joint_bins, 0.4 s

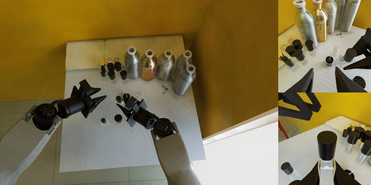R joints -5 -12 23 71 -2 6 37, 570 12 125, 51 81 -30, 85 -53 1, 20. L joints 5 27 -27 -89 12 18 26, 582 82 190, 58 -65 -50, -76 -65 -2, 35. Torso joints -30. Base. Camera 338 -75 889, 35 2 -94, 6 -100 0

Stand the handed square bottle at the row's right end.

162 124 101 143 123 131 86 35 120 107 142 145 130 129 85 103 128 128 128 128
